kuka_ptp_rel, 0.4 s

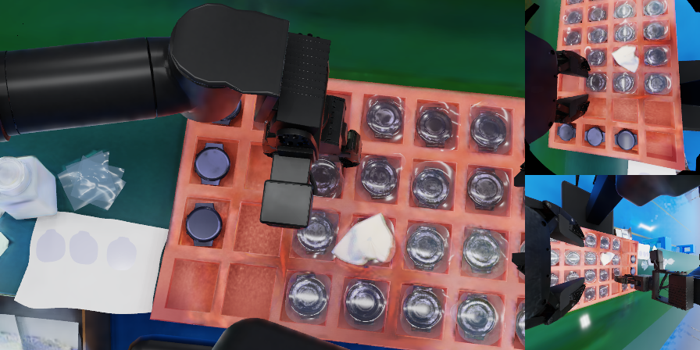R joints -88 -98 78 -138 -51 31 64, 299 -219 142, 0 63 -77, 100 0 0, 73. L joints -92 30 -98 -104 -8 -18 -74, 382 -7 17, 0 -13 -99, 5 99 -13, 43. Camera 149 37 906, 22 2 -98, 10 -100 0

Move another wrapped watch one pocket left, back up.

R: GRIP(73.1)
L: PTP_REL {A1 0.57, A2 1.16, A3 0.83, A4 0.27, A5 -0.79, A6 -2.72, A7 3.05}
L: GRIP(19.6)
